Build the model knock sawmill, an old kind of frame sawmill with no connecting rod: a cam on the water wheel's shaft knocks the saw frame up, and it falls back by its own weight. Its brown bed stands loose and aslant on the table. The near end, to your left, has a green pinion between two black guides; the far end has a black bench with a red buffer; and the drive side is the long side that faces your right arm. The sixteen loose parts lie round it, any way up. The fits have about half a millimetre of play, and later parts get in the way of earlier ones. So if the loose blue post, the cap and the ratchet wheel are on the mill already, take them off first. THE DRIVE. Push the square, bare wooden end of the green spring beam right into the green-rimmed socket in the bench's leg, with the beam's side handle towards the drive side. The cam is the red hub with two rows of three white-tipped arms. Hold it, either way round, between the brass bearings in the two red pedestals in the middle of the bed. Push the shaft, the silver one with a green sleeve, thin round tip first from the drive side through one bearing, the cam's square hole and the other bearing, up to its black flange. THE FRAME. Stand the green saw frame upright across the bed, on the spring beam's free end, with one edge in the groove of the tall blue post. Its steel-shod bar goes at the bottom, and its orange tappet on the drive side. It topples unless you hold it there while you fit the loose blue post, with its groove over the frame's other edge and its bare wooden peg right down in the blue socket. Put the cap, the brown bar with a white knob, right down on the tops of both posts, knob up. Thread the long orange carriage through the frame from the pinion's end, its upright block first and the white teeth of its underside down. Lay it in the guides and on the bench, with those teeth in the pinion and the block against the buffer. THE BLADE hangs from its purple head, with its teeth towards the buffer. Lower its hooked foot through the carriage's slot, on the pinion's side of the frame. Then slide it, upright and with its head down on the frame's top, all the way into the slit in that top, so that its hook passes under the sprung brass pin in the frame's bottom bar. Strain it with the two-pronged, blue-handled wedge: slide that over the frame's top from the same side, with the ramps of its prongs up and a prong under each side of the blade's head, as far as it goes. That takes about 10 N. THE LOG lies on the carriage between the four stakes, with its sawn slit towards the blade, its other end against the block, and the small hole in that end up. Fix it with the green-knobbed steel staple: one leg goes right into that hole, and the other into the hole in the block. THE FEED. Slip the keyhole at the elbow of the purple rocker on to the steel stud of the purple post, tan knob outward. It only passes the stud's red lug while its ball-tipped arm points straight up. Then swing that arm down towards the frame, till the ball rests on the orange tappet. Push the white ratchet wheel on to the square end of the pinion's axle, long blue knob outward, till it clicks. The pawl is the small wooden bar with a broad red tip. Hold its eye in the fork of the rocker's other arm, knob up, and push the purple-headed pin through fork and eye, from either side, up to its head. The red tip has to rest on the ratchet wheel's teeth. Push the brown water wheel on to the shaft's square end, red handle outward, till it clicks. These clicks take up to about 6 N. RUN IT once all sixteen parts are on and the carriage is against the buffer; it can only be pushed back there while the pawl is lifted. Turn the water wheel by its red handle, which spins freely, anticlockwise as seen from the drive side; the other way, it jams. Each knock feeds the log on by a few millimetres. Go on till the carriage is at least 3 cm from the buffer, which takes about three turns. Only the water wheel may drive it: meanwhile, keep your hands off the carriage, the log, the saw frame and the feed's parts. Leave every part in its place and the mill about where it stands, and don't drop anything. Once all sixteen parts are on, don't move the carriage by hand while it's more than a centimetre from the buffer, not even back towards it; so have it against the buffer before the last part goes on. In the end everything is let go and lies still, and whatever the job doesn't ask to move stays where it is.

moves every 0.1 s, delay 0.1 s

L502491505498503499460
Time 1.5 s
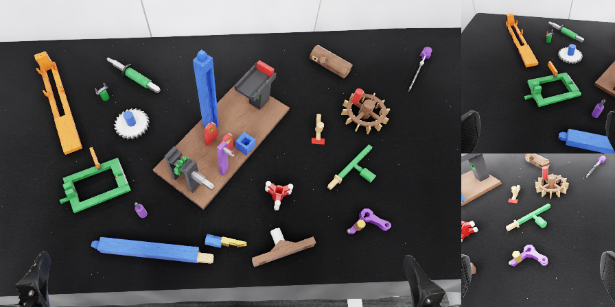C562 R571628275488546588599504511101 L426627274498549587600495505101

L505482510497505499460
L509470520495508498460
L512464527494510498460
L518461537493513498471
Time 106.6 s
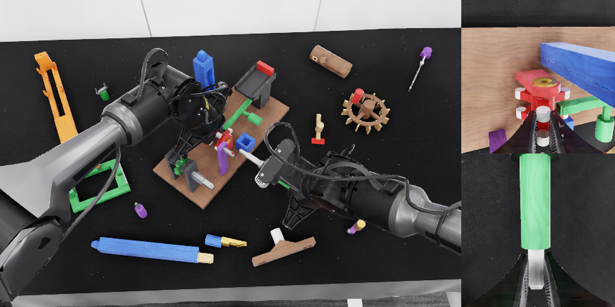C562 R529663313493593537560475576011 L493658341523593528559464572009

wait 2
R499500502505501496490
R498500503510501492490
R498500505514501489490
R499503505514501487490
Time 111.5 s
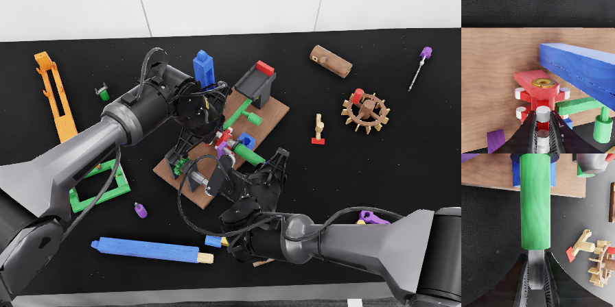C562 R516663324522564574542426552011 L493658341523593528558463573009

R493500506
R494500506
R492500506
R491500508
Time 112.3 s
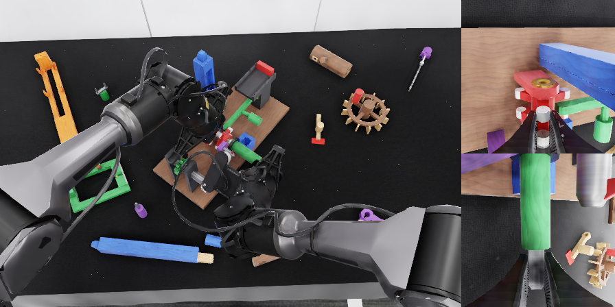C562 R515663325523564573542426552011 L493658341523593528558463572009

hold
L499500500499500500525
L499500500499500500525
R497500502 L500500500500500500518
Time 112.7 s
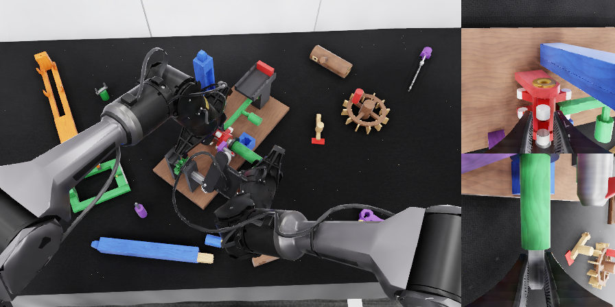C562 R515663325523564574542425552011 L493658340523594527559465573031

R494500504 L501499502
R494500505 L501499502
R492500506 L501499502
R492499506 L501499502
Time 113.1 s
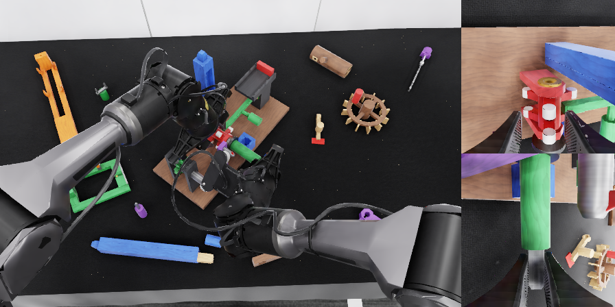C562 R514663326523564574542425552011 L493658340522594526559465573033

R492499506499500501490 L501499502
R492499506 L501499502
R492500506499500502490
R491500507
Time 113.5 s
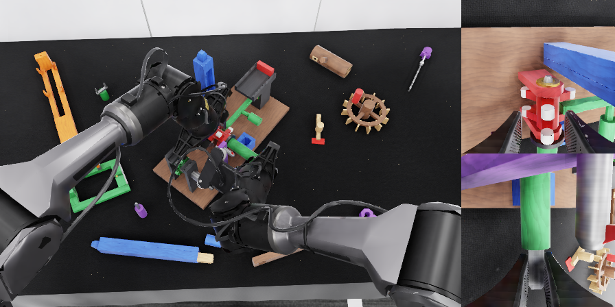C562 R513663327523564573542426552011 L493658340523594527559465572033

R492500507
R500500500500500500490 L500500500
R500500500
hold
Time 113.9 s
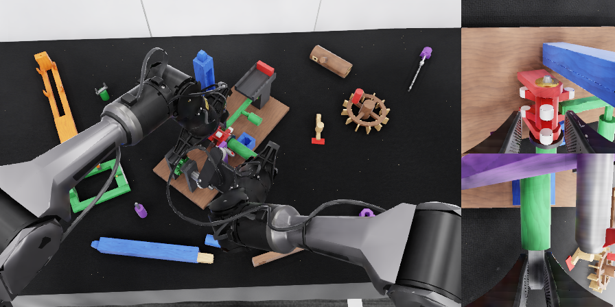C562 R513663327524564573542426552011 L493658340523593527559464572033

hold
R498500500500500500524 L499500500
R498500500500500500524 L497500500
R500496500500500500517 L497500500
R502491500
R504487500
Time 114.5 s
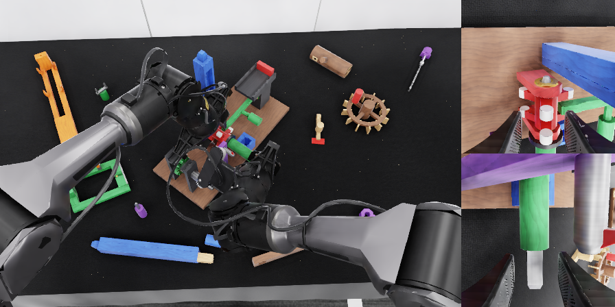C562 R513663327524564573542426552033 L493658341523593527559464572033

R506484500
R508483499
R509484499
R510483499
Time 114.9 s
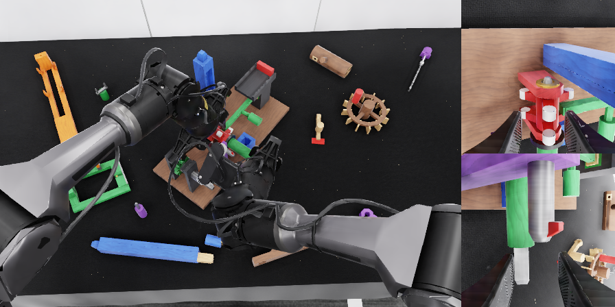C562 R513659327521565573542426553034 L492658340523593527559464573033

R512480499
R517474500499503500500
R522469500499504501500
R523475497495506506500
